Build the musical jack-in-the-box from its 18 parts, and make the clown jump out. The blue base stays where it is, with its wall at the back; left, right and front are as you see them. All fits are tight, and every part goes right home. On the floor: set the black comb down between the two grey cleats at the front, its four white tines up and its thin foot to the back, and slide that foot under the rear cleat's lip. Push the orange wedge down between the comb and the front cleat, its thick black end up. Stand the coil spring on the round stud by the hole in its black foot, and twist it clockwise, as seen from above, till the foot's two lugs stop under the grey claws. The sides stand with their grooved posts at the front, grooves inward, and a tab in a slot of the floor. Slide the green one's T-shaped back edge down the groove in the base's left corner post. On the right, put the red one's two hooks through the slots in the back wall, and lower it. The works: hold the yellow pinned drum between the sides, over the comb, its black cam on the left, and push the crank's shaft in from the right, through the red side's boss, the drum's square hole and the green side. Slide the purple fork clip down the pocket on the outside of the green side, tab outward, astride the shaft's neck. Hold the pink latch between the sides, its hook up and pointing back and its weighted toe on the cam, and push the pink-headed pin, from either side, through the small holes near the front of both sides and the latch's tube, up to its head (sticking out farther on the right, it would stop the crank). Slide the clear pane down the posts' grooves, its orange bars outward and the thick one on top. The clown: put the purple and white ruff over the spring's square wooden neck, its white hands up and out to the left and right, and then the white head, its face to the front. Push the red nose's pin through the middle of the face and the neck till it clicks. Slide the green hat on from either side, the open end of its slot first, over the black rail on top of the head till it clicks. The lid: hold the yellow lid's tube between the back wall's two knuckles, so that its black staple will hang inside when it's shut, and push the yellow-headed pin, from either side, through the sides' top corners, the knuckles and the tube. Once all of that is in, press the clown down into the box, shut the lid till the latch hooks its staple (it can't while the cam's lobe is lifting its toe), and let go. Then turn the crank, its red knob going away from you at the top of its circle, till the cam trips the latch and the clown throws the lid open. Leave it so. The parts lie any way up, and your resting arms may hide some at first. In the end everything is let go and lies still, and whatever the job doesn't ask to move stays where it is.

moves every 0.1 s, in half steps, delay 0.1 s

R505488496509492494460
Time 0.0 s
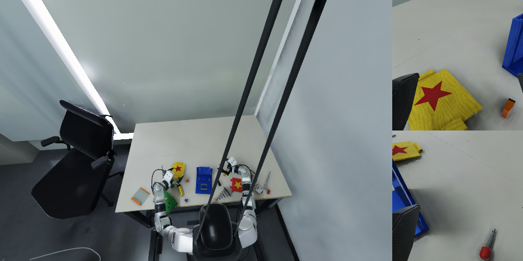C549 R539746385424536554559502581082e569726314 L468744369558529576578509438082e453735290

R510478493518486489460
R507468483528474478461
R502462477533466472480
R494466471535460466492
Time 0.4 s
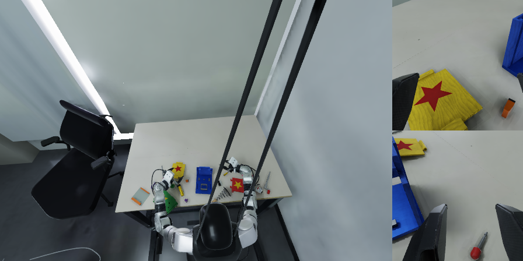C549 R540742383422536551550488586034e570725314 L468744369558529576578509438082e453735290

R484472468533458462500
R475478470534458460500
R472484467531458461500
R470490466529458460500
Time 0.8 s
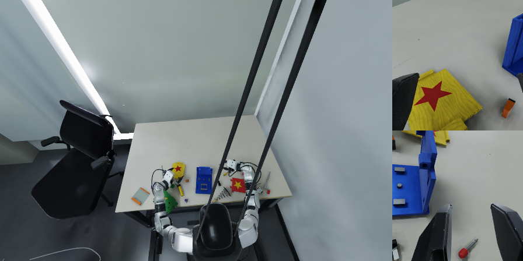C549 R537737378419545538522463590029e573722314 L468744369558529576578509438082e453735290

R470492466528458458500
R470496466528458458500
R473500466527458460500
R476506465527458460500
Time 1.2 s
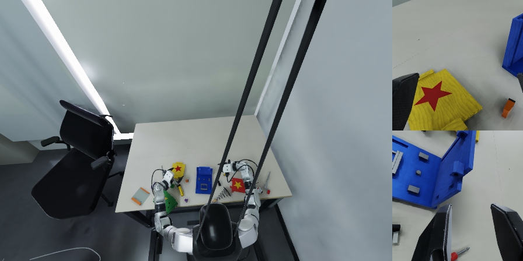C549 R531736372423558526488446583029e573720315 L468744369558529576578509438082e453735290

R479508465527458460500
R484512464525458459500e509476504
R489514465525458459500e512472504
R490518466522458459500
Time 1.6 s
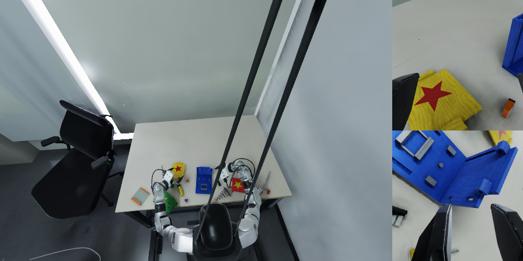C549 R528738365435573518453442566029e573718316 L468744369558529576578509438082e453735290

R489522465520456462500
R502524470521458458500
R510526473521460458500
R516526477521460458500e505470506
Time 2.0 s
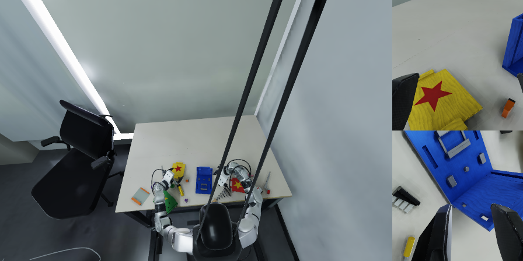C549 R527742359450586512424450542029e573714317 L468744369558529576578509438082e453735290

R520528482519460457500e505466506
R523532485517460456500
R522536486515460456500
R529534494516460455500
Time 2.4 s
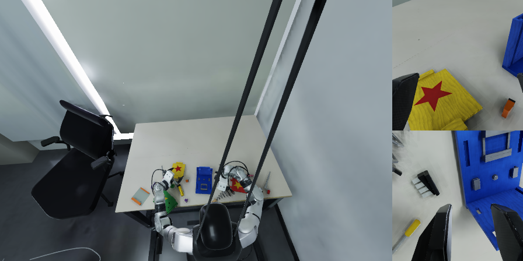C549 R530747355471595513406470514029e573710318 L468744369558529576578509438082e453735290

R528532498516460455500e485476511
R526526504513468462500e486474509
R524522508508476469500
R514516505503488482500
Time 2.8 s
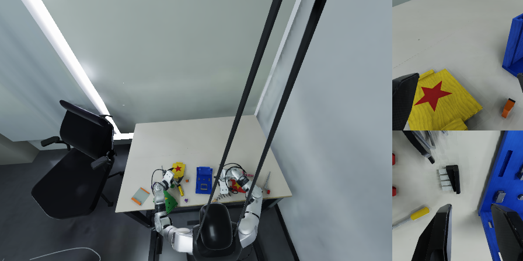C549 R534752354493598517401495488029e571706320 L468744369558529576578509438082e453735290

R506506505502498494500
R503498507
R501496506
R501498506
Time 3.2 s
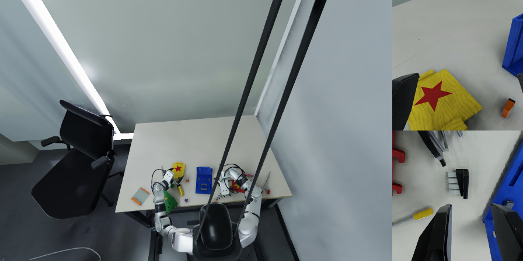C549 R536753354498598518401501484029e570706320 L468744369558529576578509438082e453735290

R501498506
R501498506
R499498504
hold
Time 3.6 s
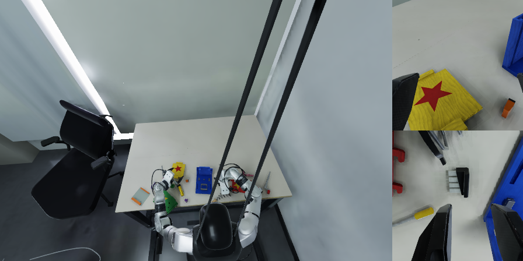C549 R536753355497598518401500485029e570706320 L468744369558529576578509438082e453735290

hold
hold
hold
R499522502501500498486
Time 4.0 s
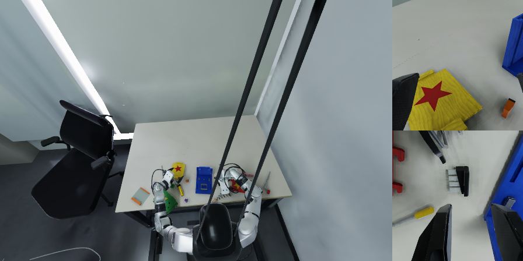C549 R536753355497598518401500486029e570707320 L468744369558529576578509438082e453735290

R496544505501498498486
R499558509501500498492
R502558511
R506548509
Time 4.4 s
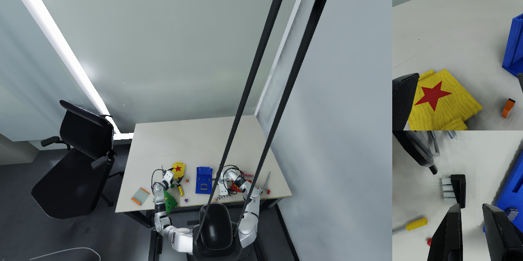C549 R534760355496598518401499485015e568710321 L468744369558529576578509438082e453735290

R506538509
R505526506
R505522504
R504514501
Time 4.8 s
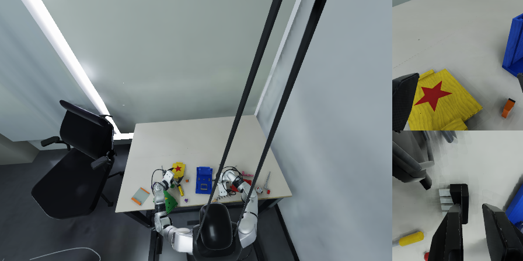C549 R534766357496598518401499486015e566712321 L468744369558529576578509438082e453735290

R506508499
R504504498
R504504498
R504504498500498497485
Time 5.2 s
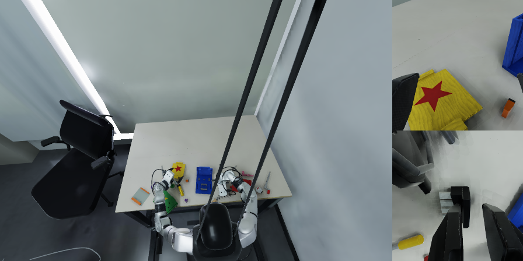C549 R534767357497598519401499486015e566713321 L468744369558529576578509438082e453735290

R504504498500498497485
hold
hold
hold
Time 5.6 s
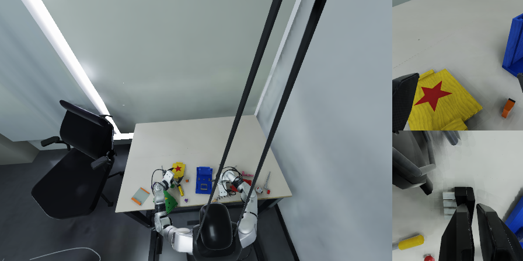C549 R535768357497598519401500486006e566713321 L468744369558529576578509438082e453735290

R501494498
R501486498
R500472500
R494460501
R492448501
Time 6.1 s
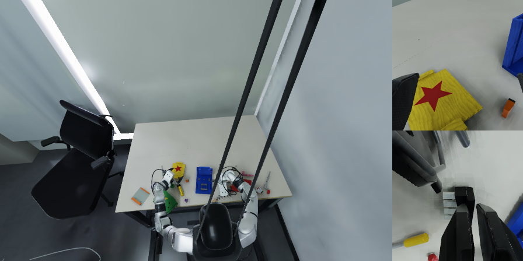C549 R536766357499598518401502485006e566712321 L468744369558529576578509438082e453735290

R490444500
R489458502
R489476502
R492486501
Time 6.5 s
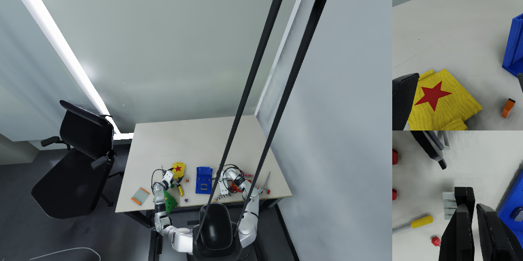C549 R536760357499598518401502485006e567709321 L468744369558529576578509438082e453735290

R493488503
R492488504
R495490504
R496494502
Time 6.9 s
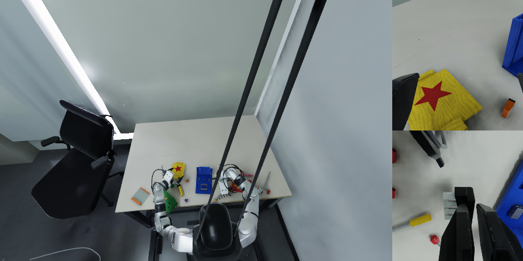C549 R535759357498598518401501485006e567708321 L468744369558529576578509438082e453735290

hold
hold
hold
hold
R487488511499502512496 L500500500500500500466
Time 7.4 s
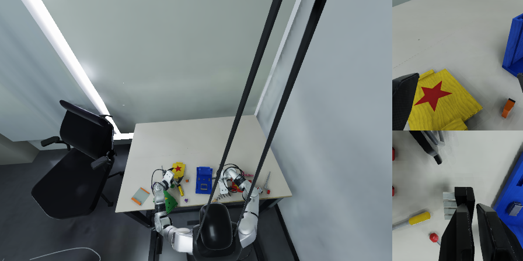C549 R535758357498598518401500485006e567708321 L468744369558529576578509438082e453735290

R475474521498506523496 L500500500500500500466
R455462521492510541496 L500500500500500500479
R441458514488510553496
R433456503485510561496
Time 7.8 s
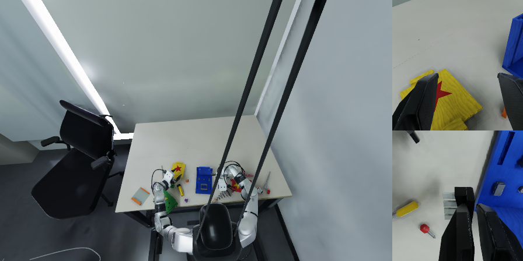C549 R530753360483597517402485489006e565706322 L468744369558529576578509438049e453735290

R430454498486508564496
R430450494486510564496
R434450489484510563496
R439446488483512564496
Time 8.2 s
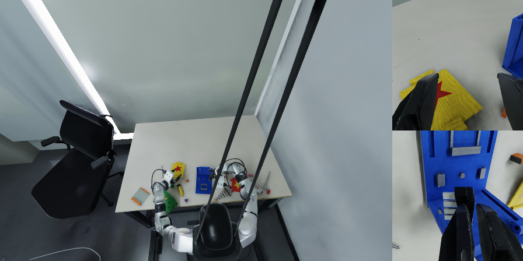C549 R518745360450586512413450498006e565707322 L468744369558529576578509438049e453735290

R441440489483510564496
R448438490481512563496
R453436490480512562496
R457438491477512562496 L507494500497500488500
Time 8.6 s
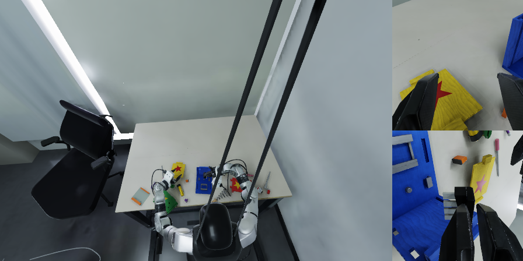C549 R509736359424564509437423511006e567711321 L468744369558529576578509438049e453735290

R462436495475514561496 L514488501492500477500
R468442496473514562496 L528480498486502458500
R473444500472516559496 L537472497483504448500
R478450506470518558496 L544472495482508443500
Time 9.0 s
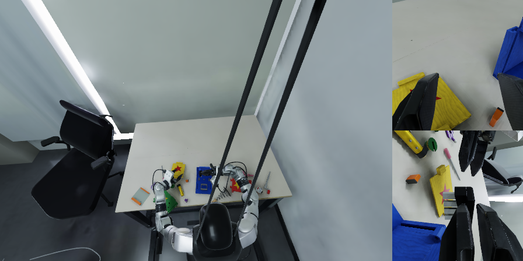C549 R503727358407536510468410529006e569716319 L471743369562524575578494438049e454736291

R480454510470518558496 L546472491482510440500
R484466515469520556496 L548474488482514440500
R487474518468522554496 L548474488481516441500
R493486520468526551496 L548474485482518443500
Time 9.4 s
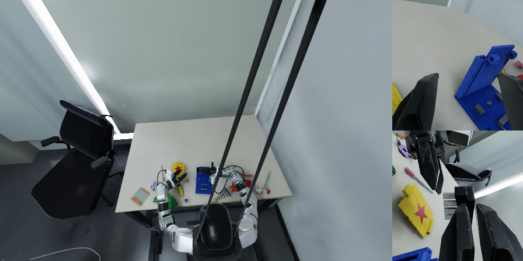C549 R500721361402507518503412548006e568723316 L479738368571509570567461436049e457738293

R493494520468526551496 L549476484484520441500
R498502516469530549496 L547474480484522441500
R501508513470534548496 L545472479484522441500
R509512504474538543496 L542472479485524442500
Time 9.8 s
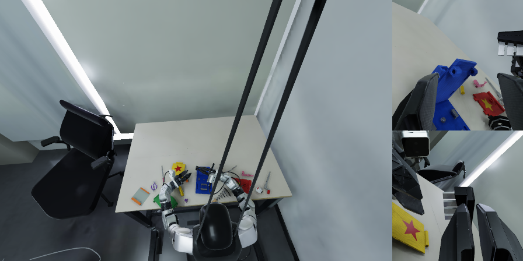C549 R500722365408484537537430561006e566731311 L487735365578490562542435436049e461739294

R514514498478540541496 L541472478488526442500
R516510492484534533496e490546449 L531480481491522451500
R515502486488528526496e490538453 L525482483493518458500
R510494490497516515496 L514488488496510475500
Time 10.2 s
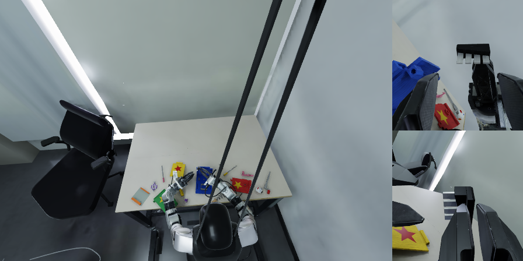C549 R503726365425473560565451558006e565739303 L493731362578469554512422438049e465741295

R503492490501506506496 L509492494499506487500
R494494491 L505494496
R493496490 L507496497
R494498491 L507496497
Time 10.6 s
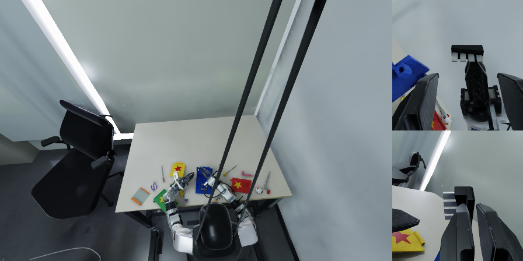C549 R504725365430471565570455555006e565741300 L494730361577464553504421439049e466742295

R493498490 L507496497
R494500491 L507496497
R496500492 L506496499
R496502495 L503498500
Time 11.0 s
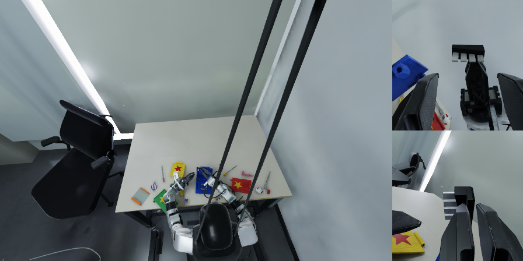C549 R504725365430470565570455555006e565741300 L494730361577463552504421439049e467742295

R496500495
R498502499
hold
hold
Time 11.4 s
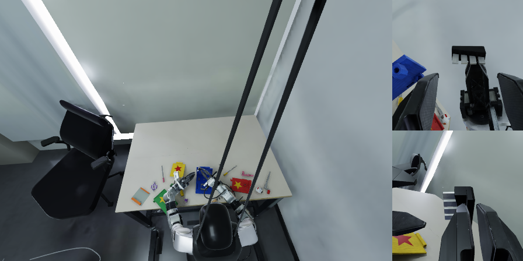C549 R503725364429470564570454555006e565741300 L495730361577463551503421438049e467742295

hold
L511494505
L519490511
L521488512
L516490512503500500500
L510494507
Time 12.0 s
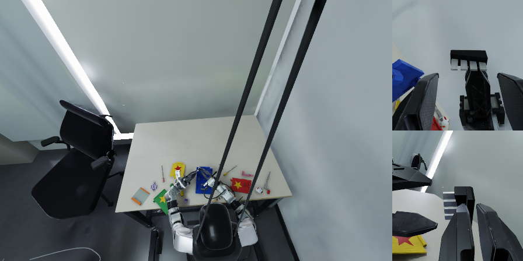C549 R503725364429470564570455555006e565741300 L497728362577462551502421438049e468741297

L510496507
L510498507
L510498507
L510500507
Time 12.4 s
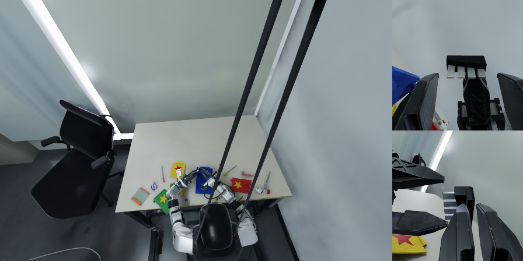C549 R503725364429470564570455555006e565741300 L499727364577461550501422437049e469741298

L511500508
L510500507
L506502505
L503504502
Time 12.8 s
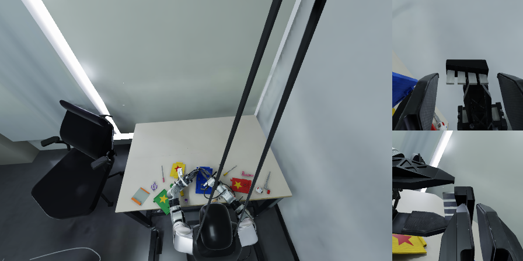C549 R503725364429470564570455555006e565741300 L500726365577461551501422437049e470740299

hold
hold
L505502504
L505500506
L507498507499498502500
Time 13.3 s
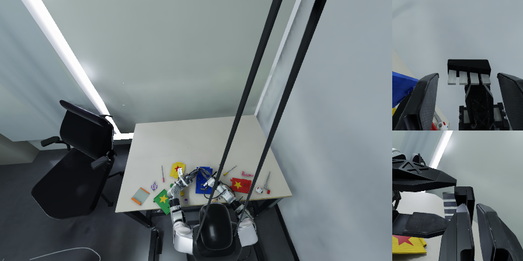C549 R503725364429470564570455555006e565741300 L501726365577461551502422437049e470740299

L509500509
L506498505
hold
L500500500500498500472
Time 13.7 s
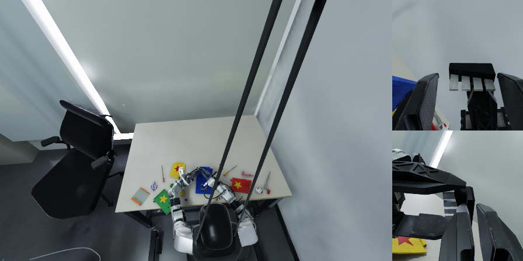C549 R503725364429470564570455555006e565741300 L502726366577462551503422438049e471740300

L500500500502500501472
L498500499503500500484
L497500500500500500486
L497500500500498500486
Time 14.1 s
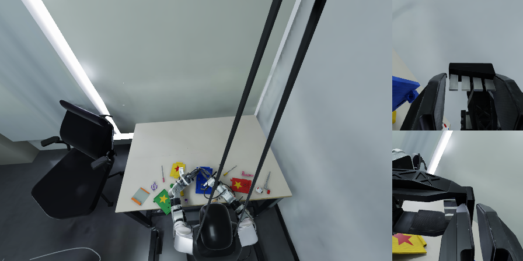C549 R503725364429470564570455555005e565741300 L502726366577462551503422438036e471740300

L497500500500500500486
hold
hold
hold
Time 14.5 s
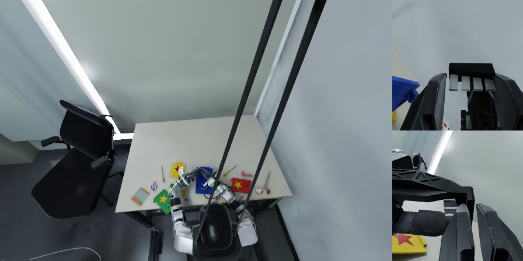C549 R503725364429470564570455555005e565741300 L502726366577462551503422438036e471740300

hold
R500500500500500500514
R500500500500500500509
R507504493500500500505
R517508487
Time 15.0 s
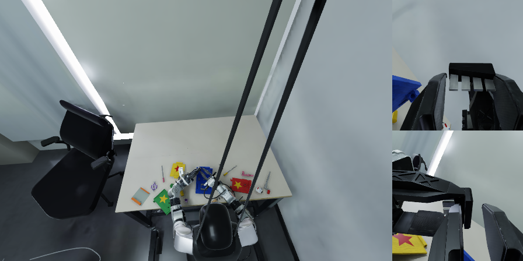C549 R503725364429470564570455556014e565741299 L502726366577462551503422438036e471740300

R522510479
R522510479
R520506480
R514502488
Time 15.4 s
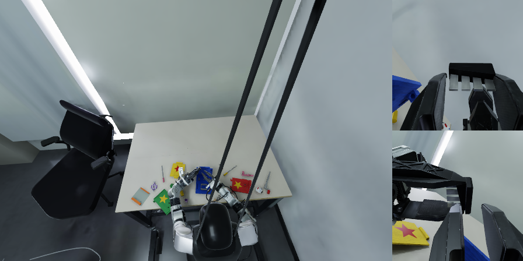C549 R507727361429470564569454556014e568742296 L502726366577462551503422438036e471740300

R514502491
R513504492
R514506491
R514504491
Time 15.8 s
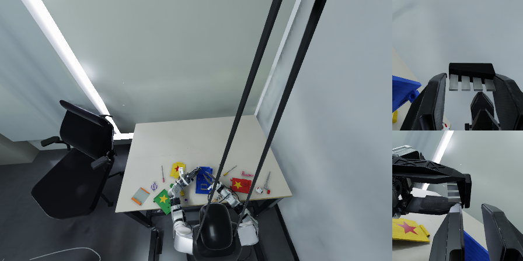C549 R509728359429470564569454555014e570742294 L502726366577462551503422438036e471740300

R515504489
R510504493
R507502497
R504500501
